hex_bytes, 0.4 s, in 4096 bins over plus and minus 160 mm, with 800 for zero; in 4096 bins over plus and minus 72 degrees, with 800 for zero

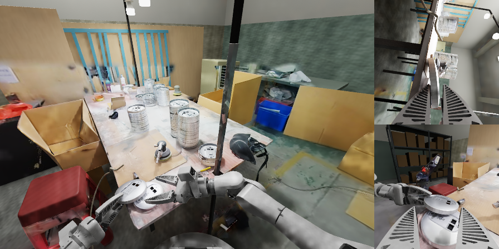R -149 557 417, -94 29 18, 19 1 98, 103. L -290 598 400, 46 0 89, -13 -99 6, 28. Base. Camera 640, -1 50 87, 100 1 0

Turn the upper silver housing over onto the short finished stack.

8008008008008008002677DA94A8368027FB805FFF800800800
